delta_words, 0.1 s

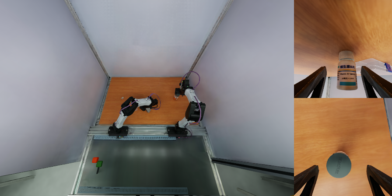R 370 825 554, 9 88 46, 99 -2 -16, 76. L -66 931 430, -50 81 30, -51 1 -86, 55. Camera 967, 0 86 50, 100 0 0

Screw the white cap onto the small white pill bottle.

R left 5 up 10 away 2 tipaway 2 ccw 1 tipleft 1 open 1 L left 5 up 2 near 2 tipnear 1 ccw 1 tipleft 1 close 1
